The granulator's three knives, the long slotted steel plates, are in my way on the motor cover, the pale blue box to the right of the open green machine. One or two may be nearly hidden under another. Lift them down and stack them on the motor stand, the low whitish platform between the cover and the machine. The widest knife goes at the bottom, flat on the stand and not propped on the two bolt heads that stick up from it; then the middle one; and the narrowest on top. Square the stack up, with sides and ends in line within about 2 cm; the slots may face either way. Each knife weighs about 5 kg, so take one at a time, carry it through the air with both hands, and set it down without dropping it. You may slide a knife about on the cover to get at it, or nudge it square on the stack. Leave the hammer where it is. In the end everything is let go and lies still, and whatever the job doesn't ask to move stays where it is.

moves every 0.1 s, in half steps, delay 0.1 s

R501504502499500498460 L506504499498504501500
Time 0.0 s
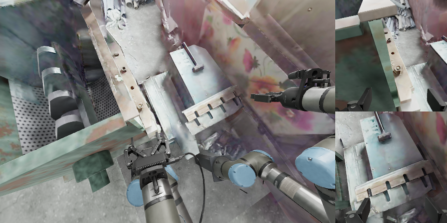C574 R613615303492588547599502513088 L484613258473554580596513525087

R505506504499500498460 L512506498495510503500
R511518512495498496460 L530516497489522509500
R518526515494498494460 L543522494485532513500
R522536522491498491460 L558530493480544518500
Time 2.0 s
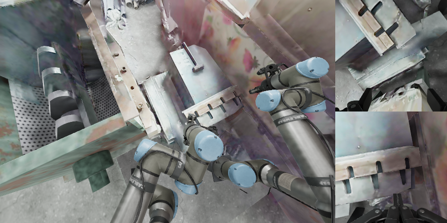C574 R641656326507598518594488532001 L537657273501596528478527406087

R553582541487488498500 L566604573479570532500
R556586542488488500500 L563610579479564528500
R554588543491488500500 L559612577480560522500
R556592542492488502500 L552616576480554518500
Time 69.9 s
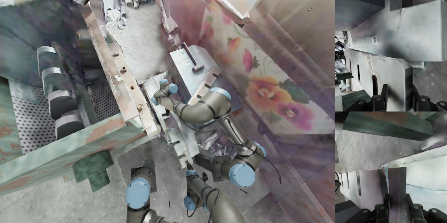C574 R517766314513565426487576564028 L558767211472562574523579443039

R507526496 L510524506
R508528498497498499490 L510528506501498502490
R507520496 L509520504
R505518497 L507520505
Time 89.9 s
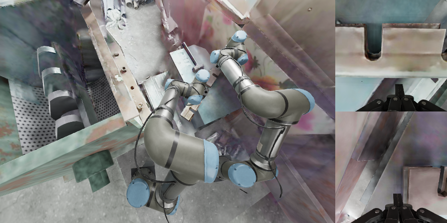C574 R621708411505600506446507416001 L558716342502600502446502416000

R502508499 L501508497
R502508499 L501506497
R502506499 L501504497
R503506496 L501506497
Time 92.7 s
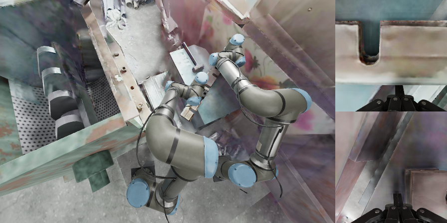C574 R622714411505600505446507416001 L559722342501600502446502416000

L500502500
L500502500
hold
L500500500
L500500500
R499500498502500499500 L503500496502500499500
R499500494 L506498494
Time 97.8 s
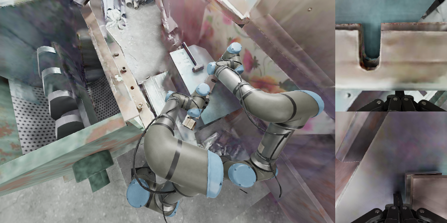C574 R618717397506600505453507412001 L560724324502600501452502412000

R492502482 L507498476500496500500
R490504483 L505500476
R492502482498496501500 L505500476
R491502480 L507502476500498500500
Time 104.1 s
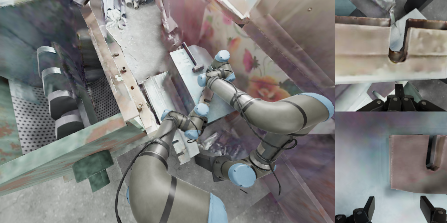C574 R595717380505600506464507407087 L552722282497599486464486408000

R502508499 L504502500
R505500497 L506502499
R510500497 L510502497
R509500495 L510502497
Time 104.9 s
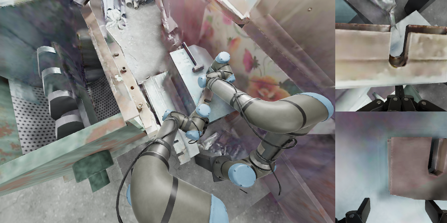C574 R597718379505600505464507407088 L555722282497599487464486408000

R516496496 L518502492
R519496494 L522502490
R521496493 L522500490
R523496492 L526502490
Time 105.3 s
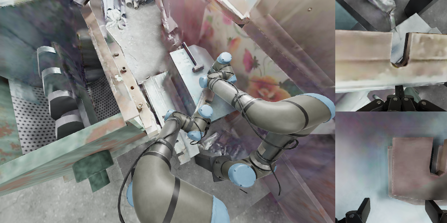C574 R600718378505600505464507407088 L558722280497599487464487408000

R525496491 L526502490
R525498491 L528502489
R525498491 L528500489
R523496492 L526500490
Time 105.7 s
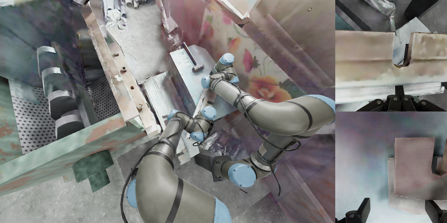C574 R604718377505600505464507407088 L562722279497599487464486408000

R521496493 L526500490
R519496494 L523502492
R518496495 L523502492
R518496495 L519502494
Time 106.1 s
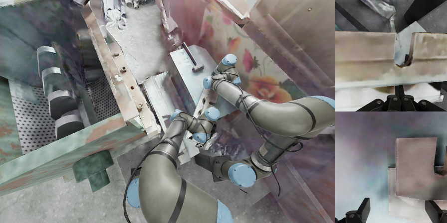C574 R607718375505600505464507407088 L566722277497599487464486408000

R515496494 L518500492
R515498494 L517502493
R515496494 L517502493
R516496496 L515502494
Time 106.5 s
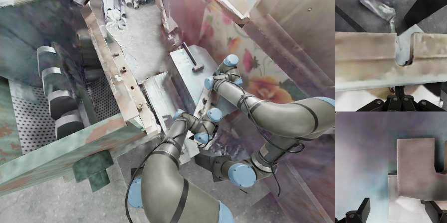C574 R610718374505600505464507407088 L570722276498599486464487408000

R513496495 L515500494
R513498495 L517502493
R513496495 L517502493
R513496495 L515502494
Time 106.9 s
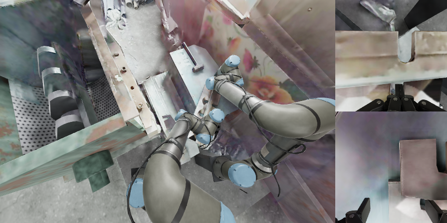C574 R612718373506600505464507407088 L572721275498599487464487408000

R511496496 L513502495
R511498496 L513502495
R510496497 L511502496
R506496499 L507502496
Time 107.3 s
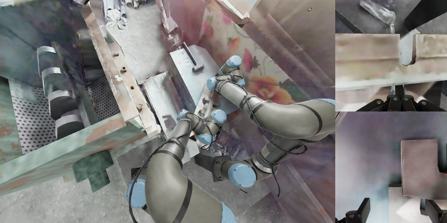C574 R614717373506600505464507407088 L575721274498599486464487408000

R502496499 L503502498
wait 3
R500500500 L499504498
R498502501 L496506497
R498504501 L495508496500498500500
R496504500 L494508497
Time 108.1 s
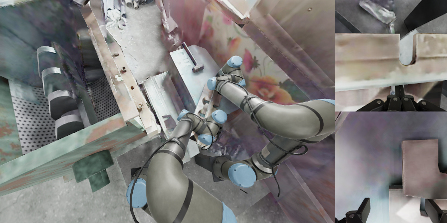C574 R614717373505600506464507407088 L575722274497599486464486408000

R497508499 L496510497
R497512499 L497510499
R500514500 L498512501
R500514500 L498512501
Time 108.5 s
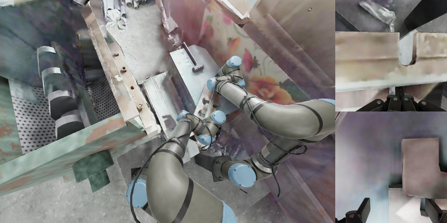C574 R614718373505600506464507407088 L575724273498599486465486407000

R502514499 L498512501
R502514499 L500512500
R503510498 L502508499
R506508499 L506504499
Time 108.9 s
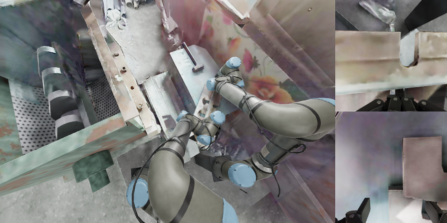C574 R614720373505600506464507407088 L575725273498599486465486407000

R510504497 L508500498
R510504497 L510500497
R510504494 L510500497
R510502494 L510500497
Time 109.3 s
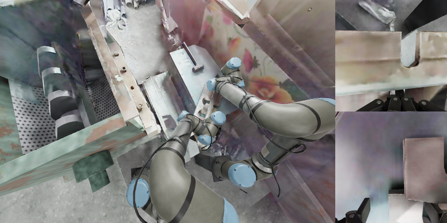C574 R615720372506600506464507407088 L576726273497599486465486407000

R511500496 L510500497
R511500496 L510500497
R510500497 L511500499
R511500496 L511498499
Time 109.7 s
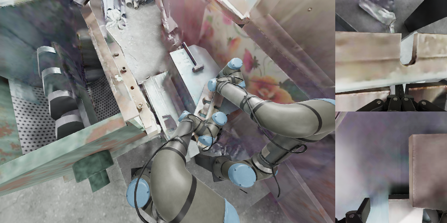C574 R617721372506600506464507407088 L578726272497599486465486407000

R511498496 L511498499
R513500495 L512498498
R507500496 L508500498
R503500498 L504500500
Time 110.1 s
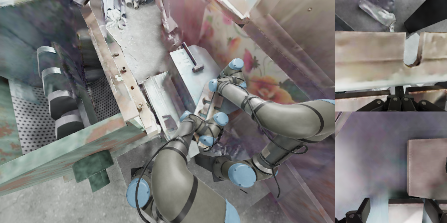C574 R619720371506600506464507407088 L579726271497599486465486407000

hold
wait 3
R500488500 L499488503
R498476501 L495476503
R497460502503500501500 L495458503
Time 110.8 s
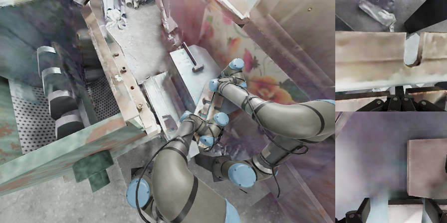C574 R619719371506600505464507407088 L579725271497599486465486407000

R496452505 L496450505
R495432503501504502462 L497430504502500499540
R494420501498508501462 L497418504504500500540
R488404502494532506463 L496406500514500497540
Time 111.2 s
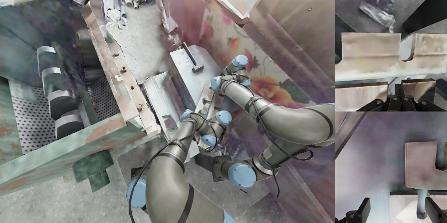C574 R619710371505600506462507408080 L579716271497599486465486407006

R483404503491552508478 L493410499525502495540
R479418503486570508494 L490428494530504492529
R479436500485574506500 L488446495533504493517
R478458501482576505500 L487468493532502491505
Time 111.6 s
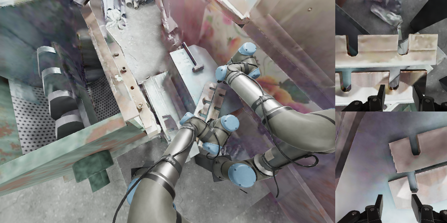C574 R616694371502600498435500424050 L578701271500600500463500407050

R478468501482576505500 L488474495532502491500
R479478500480576502500 L490484494530502492500
R479482500479576500500 L489486492530502492500
R479488500477576497500 L486490492528500493500
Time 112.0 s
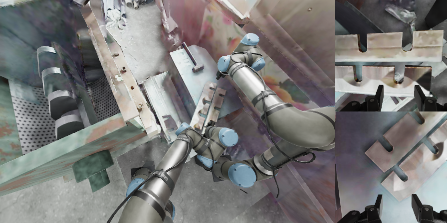C574 R612688370496599487407492463050 L576697270506598519462520410053

R480490502478576494500 L486492492527500492500
R479494500477576492500 L486496492526498490500
R480496502476574490500 L486498492526498490500
R480498502475574489500 L485500490525498491500
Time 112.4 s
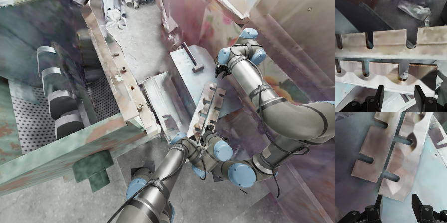C574 R609686370490596474402495517050 L573697268512592538465539415053

R482500501474572487500 L485500490525498491500
R482502501473572485500 L484502488522498490500
R482504501473572485500 L482504489522498490500
R483506503473572481500 L482508487520498491500
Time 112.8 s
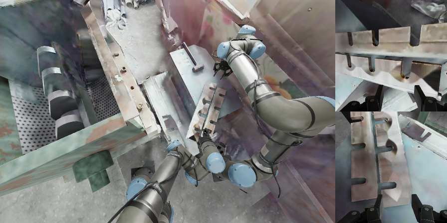C574 R606686370486593465416507554050 L571697266516586549468552421053

R485510502472570479500 L481510486520496491500
R486514503470568475500 L481512486519496489500
R486516503468568476500 L481514486517496490500
R487520505469568474500 L480518484517498490500
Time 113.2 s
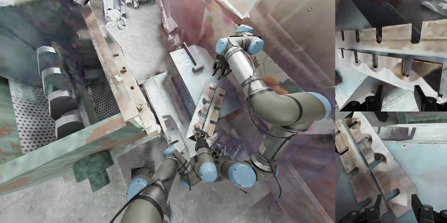C574 R603688370481587455454532583050 L568699264521577561474564428053

R489522504469568474500 L480520484516496491500
R492530507467566470500 L477526483515496489500
R495536507466564468500 L478532485513496490500
R501552511466558468500 L478548485509498492500
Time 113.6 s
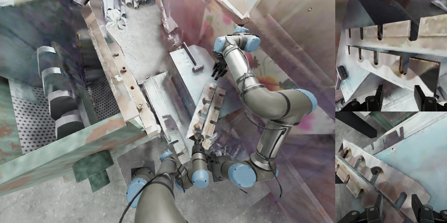C574 R602691371476582448492551585050 L564702261523570567479571433053

R509562511469556469500 L480558484509498495500
R518574515477540479500 L484570488505498497500
R522578515485528485500 L489574492
R521566513493510495500 L495562498
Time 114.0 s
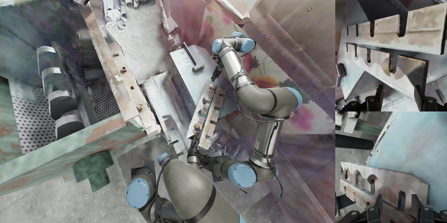C574 R604702373473577442527564572050 L561713259525566571482575437053

R518552513 L498548501
R509526509 L499522503
R505514504 L498510501
hold
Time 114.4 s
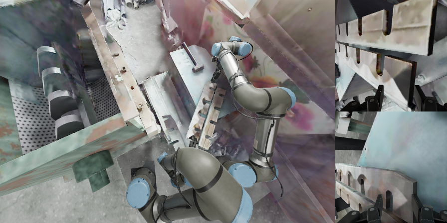C574 R607710374472576441530565570050 L561721258525566571482575437053

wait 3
R499504503499498498500 L500506500505498497500
R499504503498500497500 L500514500507498496500
R497504504496500493500 L499524498510498497500
R497504504494500494500 L499522498508500498500
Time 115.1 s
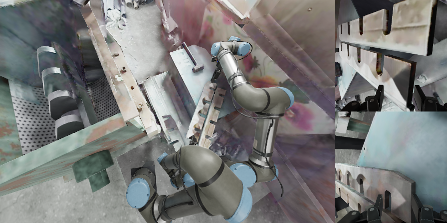C574 R607710375473576441531565569050 L561722258525563573484577439053

R498504505494500494500 L499524498510500497500
R497506504494500494500 L499524498508500498500
R497504504496500493500 L498524497510498497500
R497504504494500494500 L498524497508498498500
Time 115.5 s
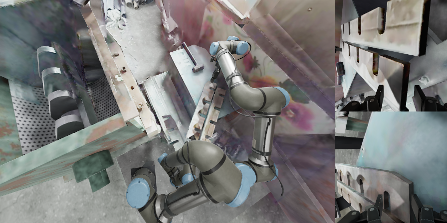C574 R606711376476575438534566567050 L561726258526558577486581444053

L500516504506500499500
L502508512
L505502518
L505502518
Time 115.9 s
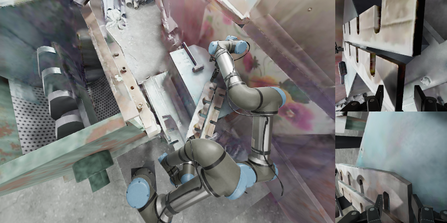C574 R606712376477574437535567566050 L561728259527556579486583446053

L507502517
L505500518
L507500517
L505500518
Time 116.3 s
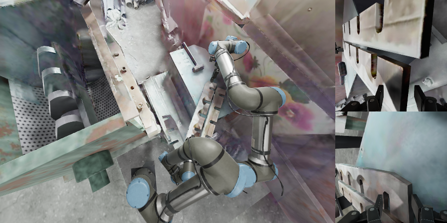C574 R606712376477574437535567566050 L562728262527556579486583446053

L504500511
L501500506
hold
hold
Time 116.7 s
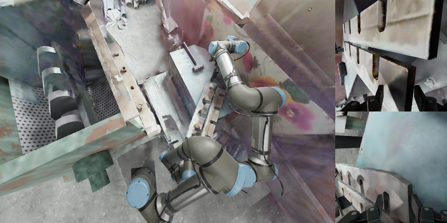C574 R606712376477574437535567566050 L562728264527556579486583446053

L500500500500500500460
L500500500500500500460
L500500500500500500460
L501498502500498500460
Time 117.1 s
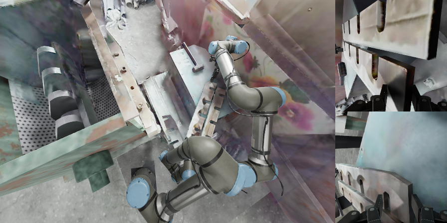C574 R606712376477574437535567566050 L562729264527556579486583446041

L501498502500498500460
L500498500500500500460
hold
hold
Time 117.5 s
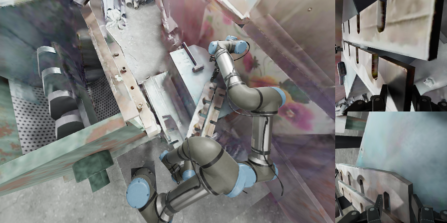C574 R606712376477574437535567566050 L563728264526556578486583446041

hold
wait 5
L499500498501500497490
L498502497
L499508498502500495490
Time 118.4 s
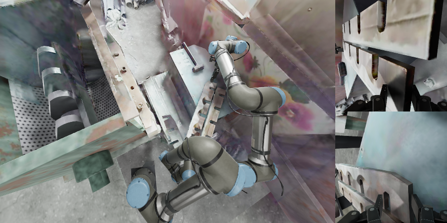C574 R606712376477574437535567566050 L563728264527556579486583446041

L499512498503500494490
L500514500502500492490
L500518500501500493490
L500520500501500493490
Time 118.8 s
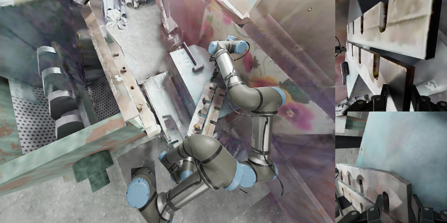C574 R606712376477574437535567566050 L563729263530552580490585448039

L500522500502500492490
L500522500502500495490
L500520500502500495490
L502518499
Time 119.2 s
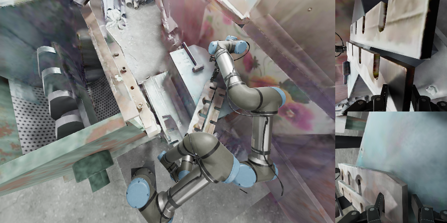C574 R606712376477574437535567566050 L563731264532548581495587450039

L502516499500500496490
L502512499
L500512500
L500510500
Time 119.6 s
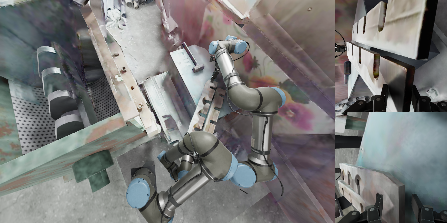C574 R606712376477574437535567566050 L563732264534546582498587451039

L500510500
L499510498
L499510498
L499510498
L499510498
R498502501 L500510500
R496504500 L500512500
R493504495 L500512500498500501490
R492504491 L500514500
R494502485 L500512500
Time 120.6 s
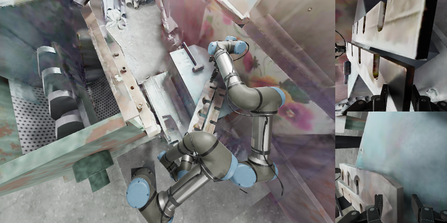C574 R605713375477574437535567566050 L563732264534546582498587452040

R494498485 L499510498
R494498485 L499510498
R493498488 L499510498
R495498491 L499510498
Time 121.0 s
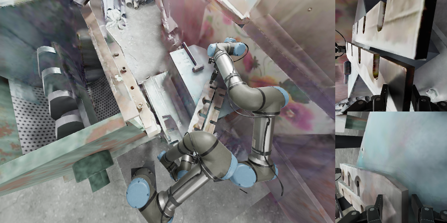C574 R605713373477574437535567566050 L563733264534546582499588452040

R496496493 L499510498
R498496497 L499510498
R499496498 L499510498
L499510498
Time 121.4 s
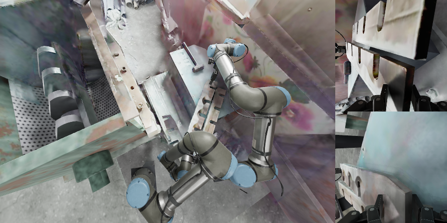C574 R604713372477574437535567566050 L563733264534546582499588452040

L499510498
L499510498
L499510498
L499510498
L499510498
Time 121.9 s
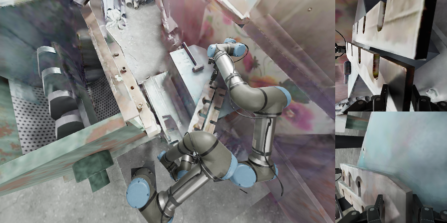C574 R604713372477574437535567566050 L563733264534546582499588452040

L499510498
R500500500500500500460 L500508500498500501490
R500498500500500500460 L501504502500500500490
R499496498500500500460 L502502503
R498494497500500500462 L502498503
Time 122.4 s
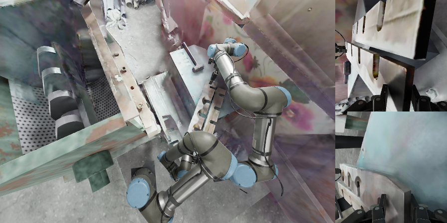C574 R604713372477575437535566566039 L563733264534546582499588452040

R496492497500500500462 L502494503
R496490497498500501462 L501488502
R496486500 L499482503
R496484500497500504490 L499478503
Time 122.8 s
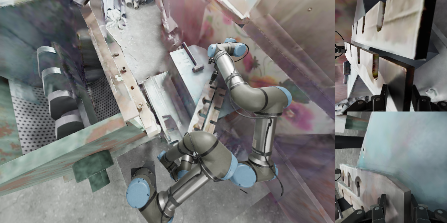C574 R604712372477575438535566566039 L563732264534546582498587451040

R496488500 L499474503498500501490
R495488498498498505490 L498470501497500504490
R495486498497498504490 L497468502
R495486498496498505490 L497470504499498503490
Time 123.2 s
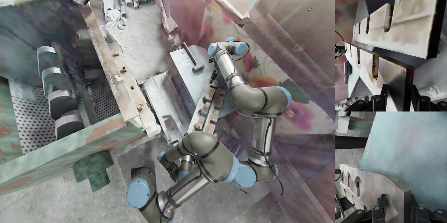C574 R603710372476574437533567566039 L563728264533548581496587450040

R495490498 L497478504
R496492497496500505490 L499478503499498503490
R496492497 L499478503
R498490497 L499476503499500503490
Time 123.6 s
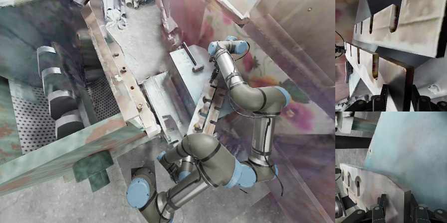C574 R603709372475572436532569565039 L562725264532549581495586449040

R498492497 L499482503
R498492497497500502490 L499482503
R496492497 L501484502500500500490
R496490497 L501482502
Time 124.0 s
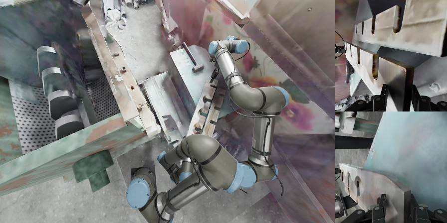C574 R603707372474571435531570565039 L562722263531550580494586449040

R498494497497500504490 L501484502
R499492498 L501486502500500500490
R499494498 L501486502
R499494498 L501486502498498501490
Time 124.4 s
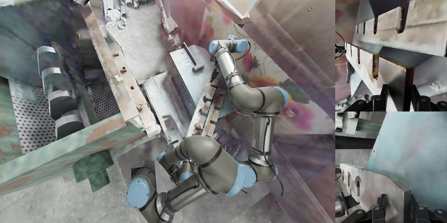C574 R603707372473571435530571564039 L562720263531551580494585448040

R498494497 L501488502
R496494497 L501488502
R498494497497500502490 L499490503
R496492497 L499488503
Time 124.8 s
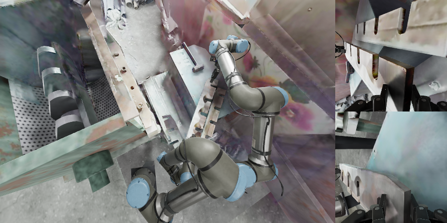C574 R603707372473571434530571564039 L562719263530552580493584447040

R496492497 L501490502
R498496497 L501490502501500502490
R499496498 L501490502
R499494498 L499488503
